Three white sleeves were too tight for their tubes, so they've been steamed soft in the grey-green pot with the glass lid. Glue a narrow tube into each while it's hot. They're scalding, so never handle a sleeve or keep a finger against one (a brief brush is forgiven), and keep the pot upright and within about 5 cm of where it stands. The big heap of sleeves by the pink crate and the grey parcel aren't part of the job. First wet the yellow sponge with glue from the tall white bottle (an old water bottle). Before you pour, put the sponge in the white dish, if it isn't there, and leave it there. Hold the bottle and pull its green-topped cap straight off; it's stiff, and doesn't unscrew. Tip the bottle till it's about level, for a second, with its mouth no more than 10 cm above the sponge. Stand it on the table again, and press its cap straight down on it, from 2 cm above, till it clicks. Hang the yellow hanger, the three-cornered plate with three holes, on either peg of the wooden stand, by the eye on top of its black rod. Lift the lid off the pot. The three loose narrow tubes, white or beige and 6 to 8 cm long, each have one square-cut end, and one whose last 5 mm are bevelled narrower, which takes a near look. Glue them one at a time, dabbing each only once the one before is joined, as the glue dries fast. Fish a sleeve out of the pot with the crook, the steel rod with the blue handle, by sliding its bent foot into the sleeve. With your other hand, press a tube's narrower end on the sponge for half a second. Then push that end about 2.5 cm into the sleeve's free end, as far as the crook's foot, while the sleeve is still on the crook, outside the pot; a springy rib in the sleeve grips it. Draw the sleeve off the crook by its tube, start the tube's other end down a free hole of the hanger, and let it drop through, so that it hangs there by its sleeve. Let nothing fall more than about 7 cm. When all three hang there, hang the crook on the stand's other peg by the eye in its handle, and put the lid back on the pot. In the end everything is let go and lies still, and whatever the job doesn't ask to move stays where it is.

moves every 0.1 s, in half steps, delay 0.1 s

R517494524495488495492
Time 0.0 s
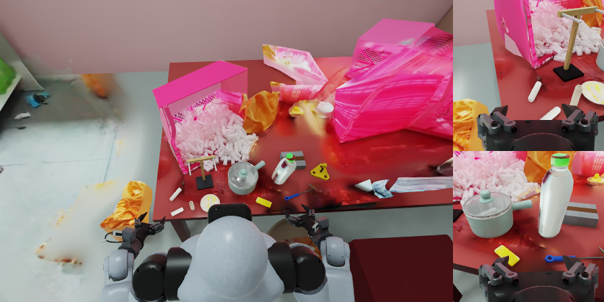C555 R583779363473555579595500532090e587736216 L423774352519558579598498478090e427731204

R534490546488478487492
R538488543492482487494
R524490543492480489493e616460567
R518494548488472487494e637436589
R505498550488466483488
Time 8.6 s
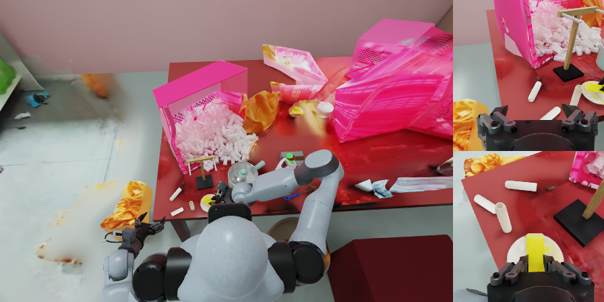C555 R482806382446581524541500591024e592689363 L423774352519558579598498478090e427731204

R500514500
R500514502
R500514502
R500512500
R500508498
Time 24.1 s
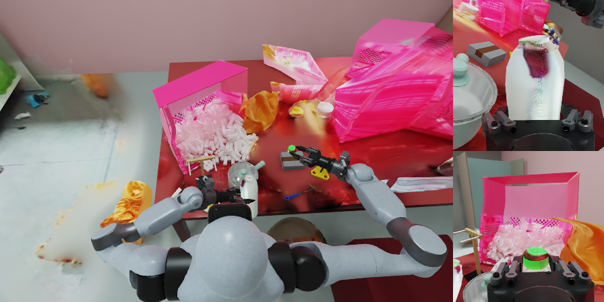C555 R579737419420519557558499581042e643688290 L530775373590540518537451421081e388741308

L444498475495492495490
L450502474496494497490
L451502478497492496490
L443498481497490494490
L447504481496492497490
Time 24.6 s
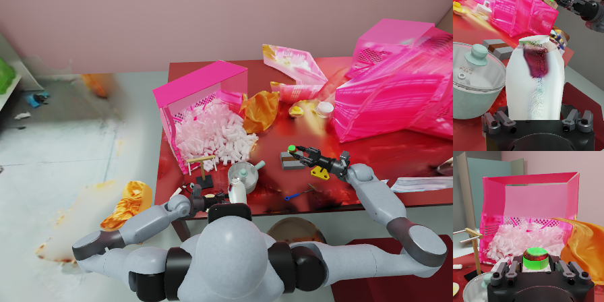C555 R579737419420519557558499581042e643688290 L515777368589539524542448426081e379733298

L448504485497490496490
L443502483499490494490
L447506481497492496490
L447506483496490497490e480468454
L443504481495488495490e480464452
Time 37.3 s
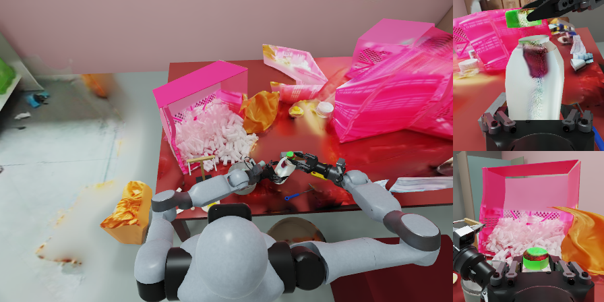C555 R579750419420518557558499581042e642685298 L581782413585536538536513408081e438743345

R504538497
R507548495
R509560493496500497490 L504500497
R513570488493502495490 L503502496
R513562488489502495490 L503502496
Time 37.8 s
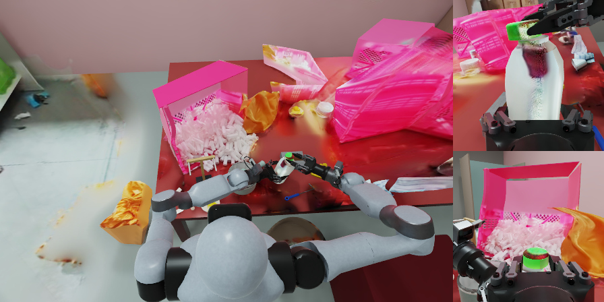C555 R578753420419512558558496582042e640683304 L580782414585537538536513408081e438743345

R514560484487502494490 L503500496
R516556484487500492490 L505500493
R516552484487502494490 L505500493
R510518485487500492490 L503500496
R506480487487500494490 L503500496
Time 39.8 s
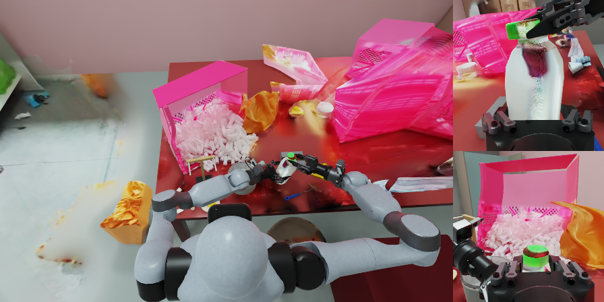C555 R580752418421520558559500581042e642685297 L583780412586535537535513407081e438743346

R500500500 L489516508
L489516508
L489516508
L489514510
R500484498 L489514510
R500472498 L489514508
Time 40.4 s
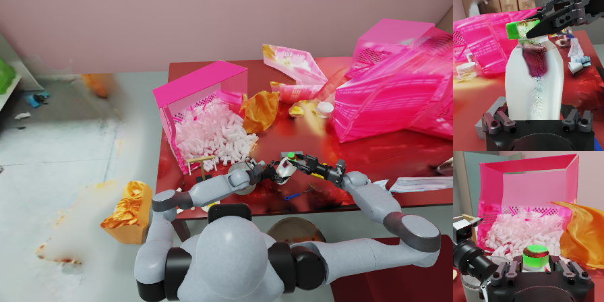C555 R581752418421521558559500581042e642686295 L583780411586535537534513407081e438743346

R498460498504500501490 L489516510
R494452501508500501490 L486520514
R492460503506498503490 L482524515499496504490
R491468505506498503490 L478530515497496506490
L489514508
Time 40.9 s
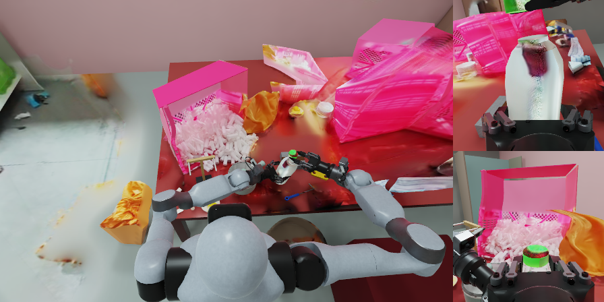C555 R580745418421518558559498581042e643688291 L582781412586536537535513407081e438743346

R502510498
R502508498
R502508498
R502508500
R502508500
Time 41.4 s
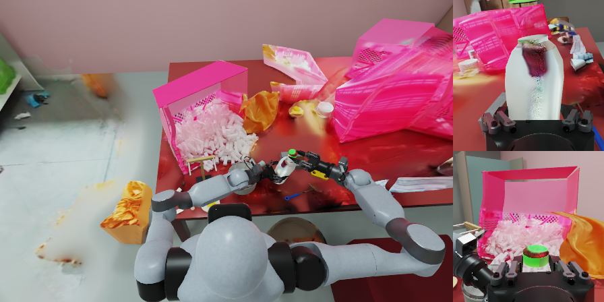C555 R580744418421518558559498581042e643688291 L581782413585537538536513407081e438743345

R502508500
R502508500
R502508500
R502508500
R502508500
R502506500
R502504500
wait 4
R499510504498498500490
R495516509
R495524507498498502490
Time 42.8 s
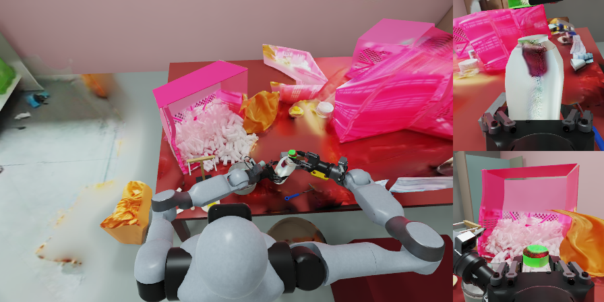C555 R580746418421519558559498581042e643687293 L581782413585537538536513407081e438743345

R499528504
R502534500
R502532500
R501538496
R501540496
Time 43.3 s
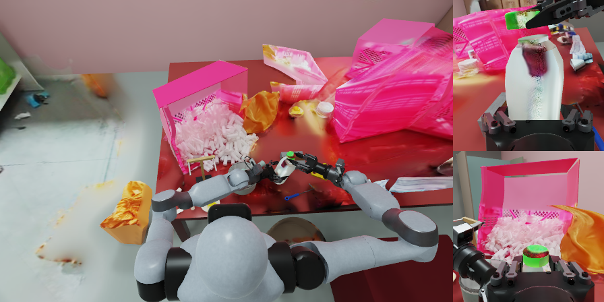C555 R579752420420517558558499581042e641684300 L581782413585537537535513407081e438743345

R503544494
R507554491496500497490
R509560489494500497490
R511570489491500495490
R514570486489502493490e497512510
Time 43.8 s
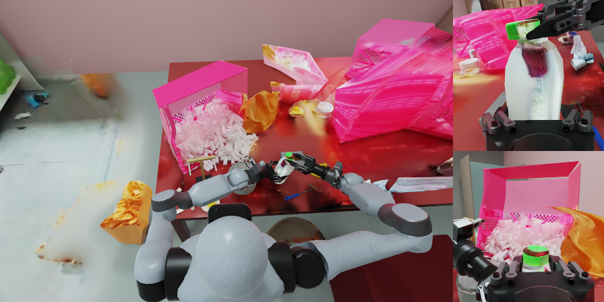C555 R579754420419514557558497582042e640684305 L581782413585537537535512407081e438743345

R500500500500500500490
R500500500500500500490
R499496504
R499496504
R498492502500500500490
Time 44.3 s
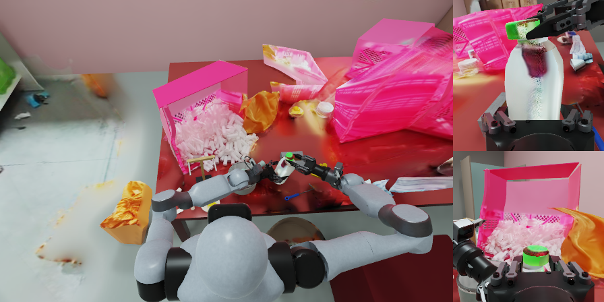C555 R579754420419512557558496582042e640684305 L581782413585537537535512407081e438743346

R500488502498500498490
R500486502498502498490
R500480502498502498490
R500500500
R500500500500500500490 L499500504
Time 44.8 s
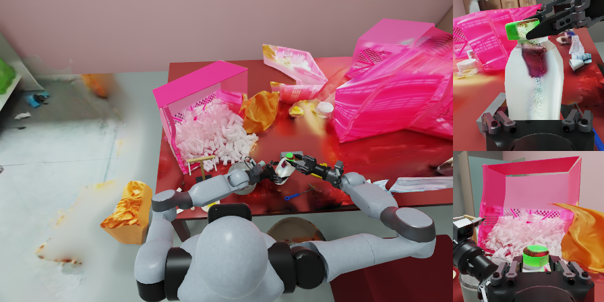C555 R579754419420517557558498582042e641684302 L581782412585537537535512407081e438743345

L497500504
L499500504
L499500504
R500480500 L499500504
R502462498498502500490 L497500504
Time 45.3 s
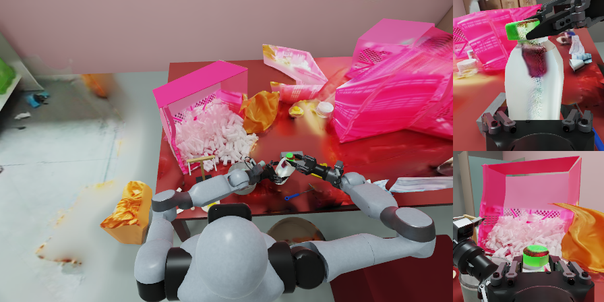C555 R579754419420517557558498582042e641684301 L582782412585537537535512407080e438743345

R502448498498502500490 L497500506
R498436502 L491504511
R493444507506500503490 L486510514
R489454508509500505490 L482518516499496504490
R489462508507498505490 L480524515499496506490
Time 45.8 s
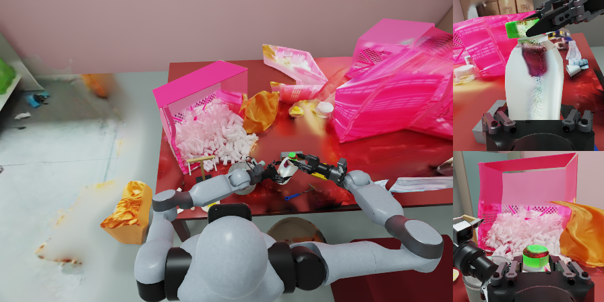C555 R581750417422522558560501580042e643687293 L584778411587534536534512407080e439743346

R489464508507498505490 L480524515499496506490
R489464510506498503490 L480526517499494506490
R489464508508498503490 L480526517499494506490
R489466508509498505490 L480526515499496506490
R489466508507498505490 L479528513497496506490
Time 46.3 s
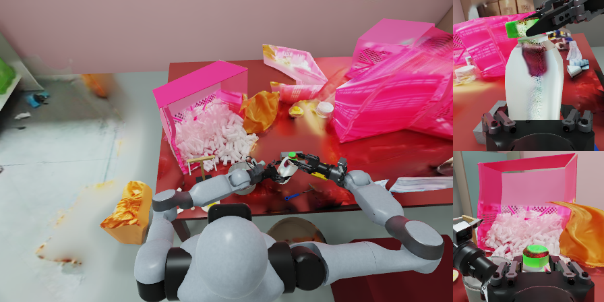C555 R581750418422522558560501580042e643687293 L584778411587534536534513407080e438743346

R489468508507498505490 L479528513497496506490
R492490501 L495500509
R496500499 L495500509
L495500509
L495500509
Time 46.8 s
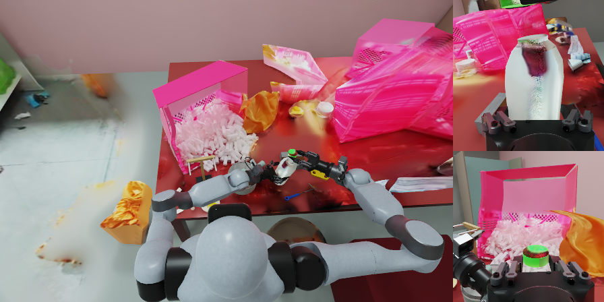C555 R580745419421518558559500581042e642687293 L582782412586537537535512407081e438743345

L495500509
R498506498 L495500509
R499514496 L495500509
R502520498 L497500506
R504522499 L497500506
R502524500 L497500506
R502526500 L499500504
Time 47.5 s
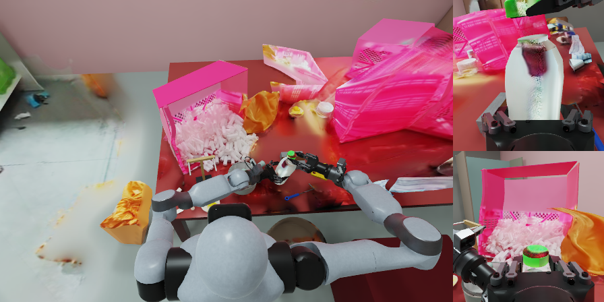C555 R579748418420518558559500581042e642686295 L581782412585537537535512407080e438743346

R502530498
R501536494
R501540492
R503546492
R505552489496498497490
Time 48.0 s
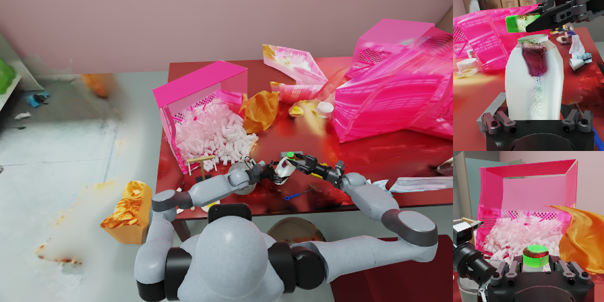C555 R579753420421515559559498580042e641685300 L581782413585537537535512407081e438743346

R506560487493498495490
R508554485491500495490
R508546485489500495490e502508498
R510546483489500493490
R510546483489500493490 L501500496
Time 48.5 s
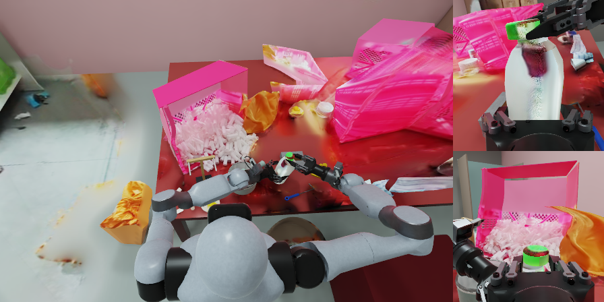C555 R579754420420514558559497581042e641684303 L581782413585537538536512407081e438743346

R510546483489502495490 L501500496
R508518485489502495490 L501498496
R504492487489500495490 L501498496
R505494489493500495490
R501496494
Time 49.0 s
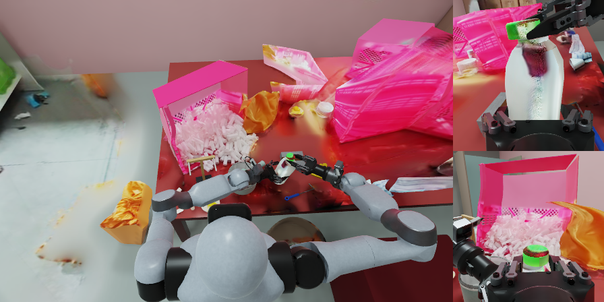C555 R580754419421519558559500581042e641685299 L582782412585537537535512407081e438743346

R499496496 L497498506
R499498496 L497500506
L497500506
L495498507
L495498507
L495500507
R498492498 L495498507
R498488498 L495498507
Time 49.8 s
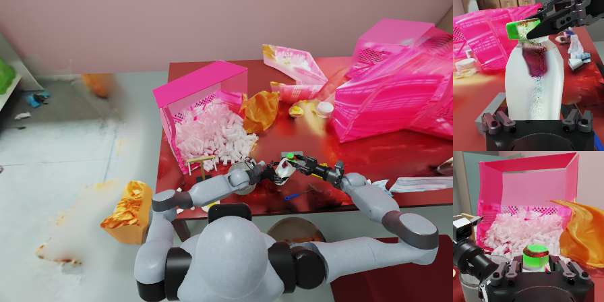C555 R580754419421520558560500580042e642686298 L582782412585537536534512407081e438743346

R498488498 L495500507
R498484498 L495500509
R498480498 L495500509
R496482501 L493500509
R500500500500500500490 L491502509
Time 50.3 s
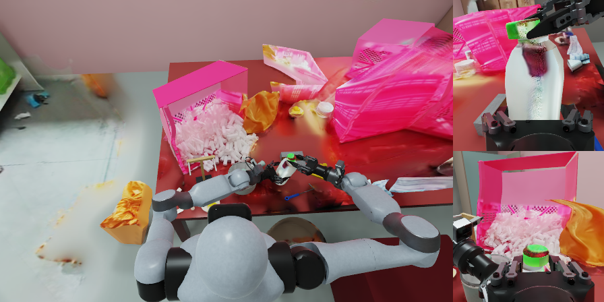C555 R580754418422521558560500580042e642686296 L582781411586537536534512407081e438743346

L491504509
L491502509
R500496500 L491502511
R500496500 L491500511
R500496500 L497500504
R500496500 L500500500500500500490
R500496500500500500525 L500500500500500500514
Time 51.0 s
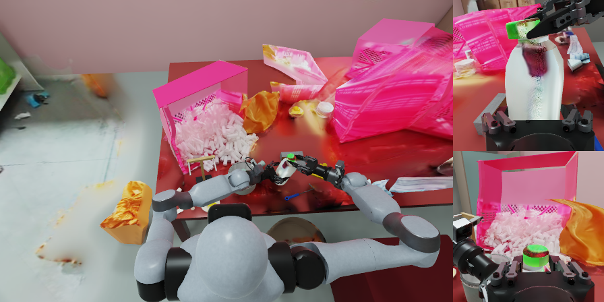C555 R580754418422521558560500580042e642686296 L582782411586537536534512407081e438743346

R500496500500500500525 L498500502500500500510
R500494502502500502523 L498498502500500500508
R500498500500500500507 L504494497
L505490495
L505490495
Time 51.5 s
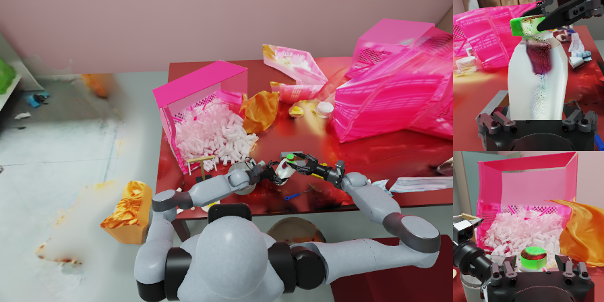C555 R580754418422521558560500580066e642686295 L581783412585538537535512407089e438743346

L507490495
L507490495
R522494483 L499488492
R546486464 L490484489
R543488472 L493484491
R538488471504508499492 L482476484
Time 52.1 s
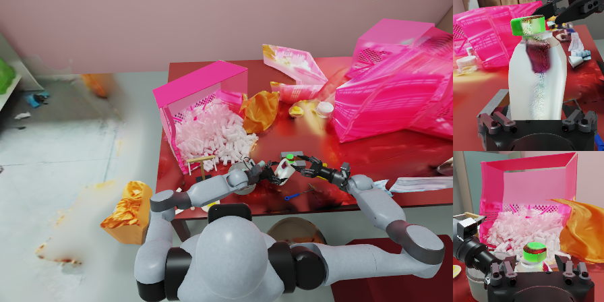C555 R586752414422521558560501580066e643690288 L579783412585538537535512407089e436743345

R541492456506512497492 L465468476
R531494464506512499494 L471472480
R530508482506518499493 L472470473
R543530486506528499494 L462466469
R534532483504522499500 L469472478
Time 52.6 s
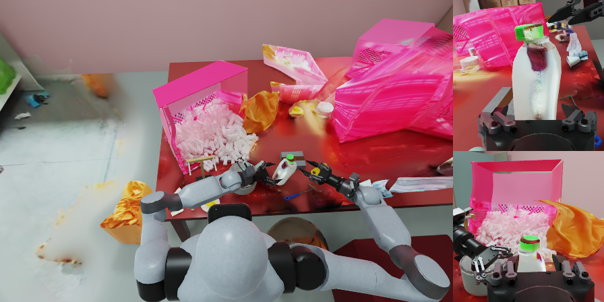C555 R596753407431520569570495571055e642700271 L570779408585539537535512407089e427742343

R530534496502518502495 L496478484
R538542511502522502500 L508486487
R550558510500526502500 L507488493
R552556509500526502495 L507490493
R552556509500526502500 L507488493
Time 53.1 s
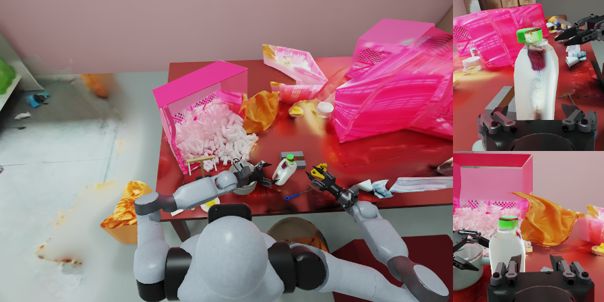C555 R607763407447517583584494555049e640703265 L567778406585538537535512407089e422741342

R550556510500526500500 L507488493
R550556512500526500500e499520506 L507488493
R550556512500526502500e495532505 L507488495
R550554512500526502500 L507488495
R548556514500526502500 L505492495
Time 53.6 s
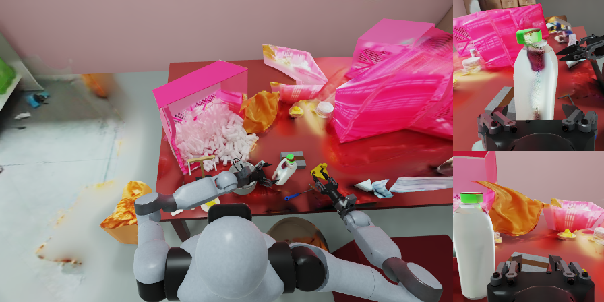C555 R622778410470516594595495531045e639709266 L567777406585538537535512407089e422741342

R547556516500526502500e481568492 L505492495
R542552515500524502500e476576485 L505492495
R541550521501526504493 L504494497
R538550525500526502493 L504496497
R531548522498524502495 L502498498
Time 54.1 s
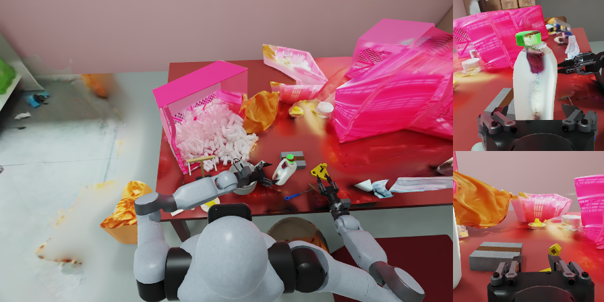C555 R633791414493515599600497508040e635723266 L567776406585537536534512407089e422741342

R518528514498514502500
R514520512500512502500
R518524512500514502500e480538503
R513528510498512502500
R513520510498510500500
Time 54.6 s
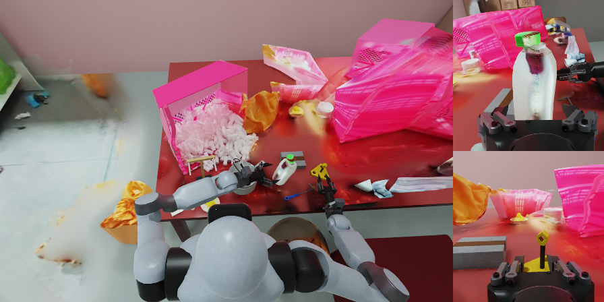C555 R637797417504516599600499496039e631732267 L568776406585537536534512407089e422741342

R513514508500508500500
R509516505
R508514503500506500500
R509512505
R505512505498504502500
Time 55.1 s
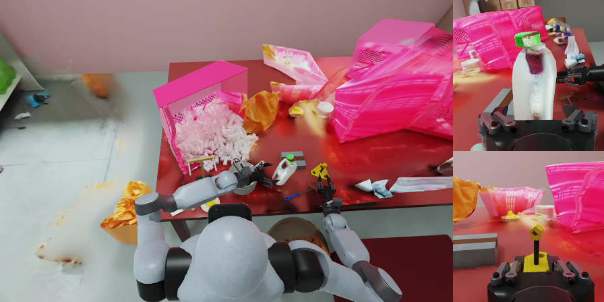C555 R639800419510516598599499490039e628737269 L568776406585537536534512407089e422741342

R508512503498506502500
R504508501
R502506500
R502504500 Le499492506
R502504500 Le499492506
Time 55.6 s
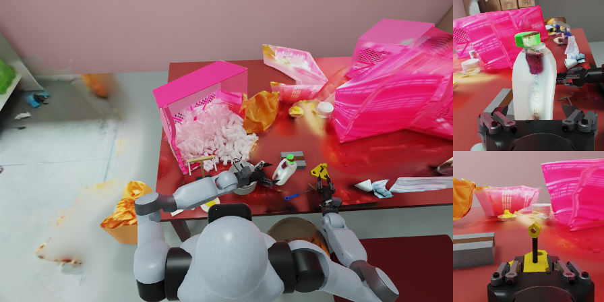C555 R640802419512516598599500488039e627739269 L568776406586537536534512407089e422741342

R502504498
R502504498
R502504498
R502504498
R502504498
R502504498
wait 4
R502504514500500500492
R502508530500500498492
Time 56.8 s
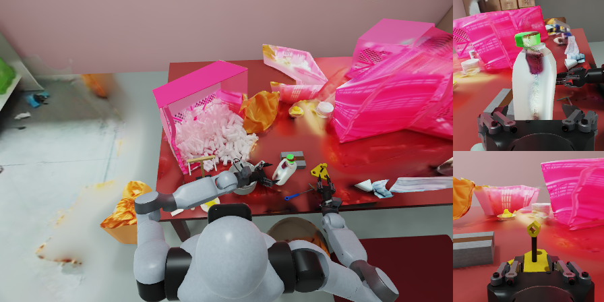C555 R640803420512517598599500487036e627740270 L568776406585537536534512407089e422740342

R503506536500502498494
R504502532
R505502526
R504500516
R502502512
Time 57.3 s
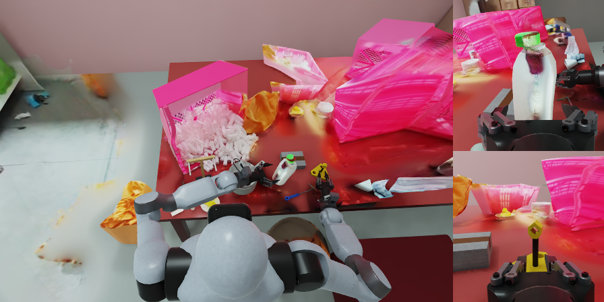C555 R641804426513517598599499487031e625743275 L568776406585537536534512407089e422740342

R502502512
R502500514
R502500514
R502500514
R502500514
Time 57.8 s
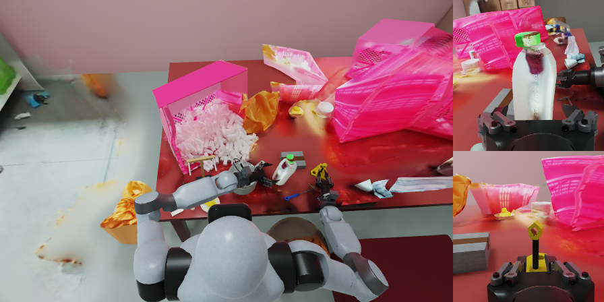C555 R641804429513517598599499487031e624745277 L568776406585537536534512407089e422740342

R501500510
R501500504500500502470
R500500502500500502470
R500498502500500500480
R500498502500500500490
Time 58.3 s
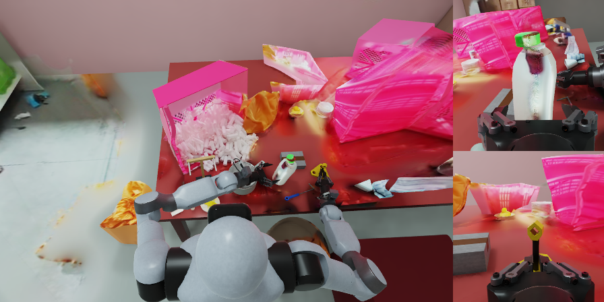C555 R641805430513517598599499487011e624745278 L568776406585537536534512407089e422740342

R502498502500500500490
R502498502500500500490
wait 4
R500474500 L484484482504510499486
R500452500 L465470462510520501486
R498436502 L454464460512522502490
R484438488504492499490 L460464455510522503484
